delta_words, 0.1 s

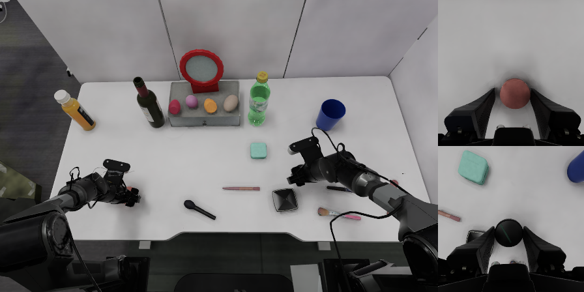R 218 792 283, -11 96 27, 94 1 35, 54. L -334 838 234, 4 98 18, 96 1 -27, 68. Camera 854, -4 90 43, 100 5 0

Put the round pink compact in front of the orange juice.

R right 73 down 5 away 44 cw 14 close 4 L right 3 down 3 near 1 tipnear 1 close 9
